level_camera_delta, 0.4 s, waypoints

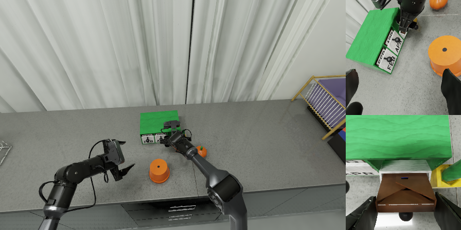R 9 778 510, -6 84 54, 99 1 11, 58. L -182 618 339, 54 58 61, 38 49 -79, 86. Camera 854, 0 75 66, 100 0 0

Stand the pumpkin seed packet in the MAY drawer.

R501498499500500500511 L500500500500500500501
